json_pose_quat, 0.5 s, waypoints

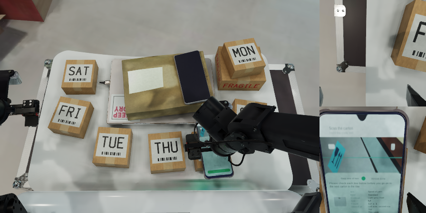R 186 -144 61, 17 2 -98, 10 -99 0, 87. L 236 354 119, 18 2 -98, 9 -100 0, 88. Camera 3 -1 704, 42 0 -91, 0 -100 0
{"right": {"position": [0.186, -0.144, 0.061], "rotation": [0.004, -0.995, -0.051, -0.087], "gripper": 0.087}, "left": {"position": [0.236, 0.354, 0.119], "rotation": [0.005, -0.995, -0.043, -0.091], "gripper": 0.088}}

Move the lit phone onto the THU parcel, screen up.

{"right": {"position": [0.186, -0.143, 0.060], "rotation": [0.007, -0.995, -0.051, -0.088], "gripper": 0.060}}
